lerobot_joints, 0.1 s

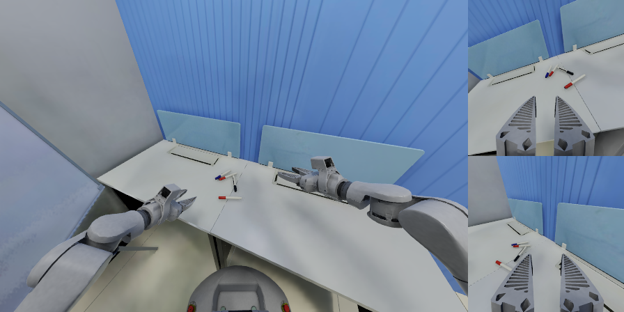R joints -78 -37 25 -145 48 -54 5, 520 -231 230, 82 34 -46, 38 -92 0, 74. L joints 89 28 -14 -152 -1 52 -24, 455 229 145, 78 -24 -58, -47 -83 -28, 50. Base. Camera 54 23 664, 81 -1 -59, -1 -100 0
{"right_j1.pos": -78.0, "right_j2.pos": -37.2, "right_j3.pos": 25.0, "right_j4.pos": -144.6, "right_j5.pos": 47.5, "right_j6.pos": -54.4, "right_j7.pos": 4.6, "right_grip.pos": 62, "left_j1.pos": 89.3, "left_j2.pos": 28.5, "left_j3.pos": -13.8, "left_j4.pos": -151.7, "left_j5.pos": -1.2, "left_j6.pos": 51.8, "left_j7.pos": -23.6, "left_grip.pos": 41, "forward.pos": 0.0, "left.pos": 0.0, "turn_left.pos": 0.0}

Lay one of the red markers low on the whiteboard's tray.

{"right_j1.pos": -78.0, "right_j2.pos": -37.2, "right_j3.pos": 25.0, "right_j4.pos": -144.6, "right_j5.pos": 47.5, "right_j6.pos": -54.4, "right_j7.pos": 4.6, "right_grip.pos": 63, "left_j1.pos": 83.2, "left_j2.pos": 34.3, "left_j3.pos": -14.9, "left_j4.pos": -145.9, "left_j5.pos": -5.0, "left_j6.pos": 50.8, "left_j7.pos": -31.7, "left_grip.pos": 42, "forward.pos": 0.0, "left.pos": 0.3, "turn_left.pos": 0.0}
